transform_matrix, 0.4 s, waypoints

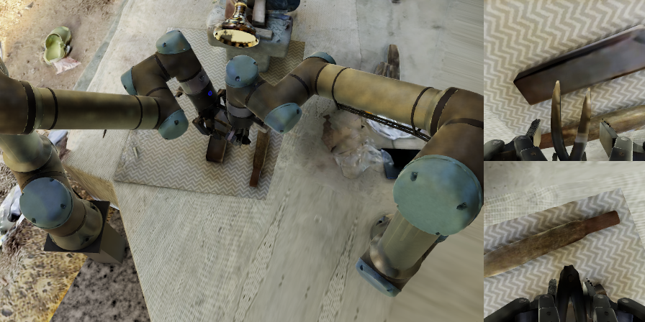R 252 -4 131, 1 0 -100, -87 50 -1, 33. L 283 49 125, -26 -43 -87, 86 -51 0, 68. Camera -295 -17 1115, 43 1 -90, 5 -100 1
right matrix: -0.501 -0.865 0.005 0.252 -0.865 0.501 -0.005 -0.004 0.001 -0.007 -1.000 0.131; gripper: 0.033
left matrix: 0.442 0.859 -0.257 0.283 0.744 -0.511 -0.430 0.049 -0.501 -0.001 -0.866 0.125; gripper: 0.068

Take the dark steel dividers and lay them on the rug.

right matrix: -0.502 -0.865 0.005 0.252 -0.865 0.502 -0.005 -0.003 0.002 -0.007 -1.000 0.131; gripper: 0.000
left matrix: 0.443 0.859 -0.256 0.283 0.747 -0.511 -0.424 0.050 -0.495 -0.004 -0.869 0.124; gripper: 0.002
